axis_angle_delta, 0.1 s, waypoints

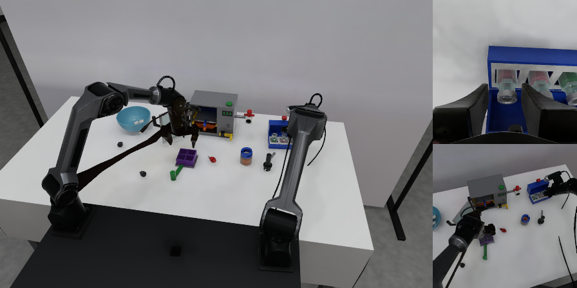R 563 -370 58, 49 9 -87, -18 98 1, 36. L 397 67 97, 17 -1 -98, 1 100 -1, 86. Camera -498 -229 888, 75 13 -65, 18 -98 0

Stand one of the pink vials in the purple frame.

right position: 0.4 0.4 -0.2; rotation: -0.22 -0.61 0.76 0.9; gripper: 3.5
left position: 0.0 0.0 0.0; rotation: 0.53 0.75 -0.38 0.1; gripper: 8.6
